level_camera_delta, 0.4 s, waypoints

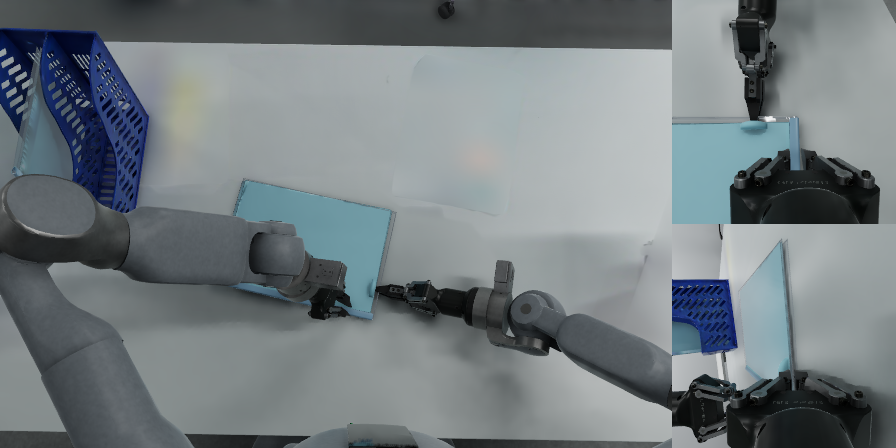R 82 1239 254, -88 39 25, 36 92 -18, 5. L 22 1227 213, 41 90 -12, -23 -3 -97, 15. Camera 1249, 0 96 30, 100 0 0

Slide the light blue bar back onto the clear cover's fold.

R500500500500500500495 L500500500500500500493
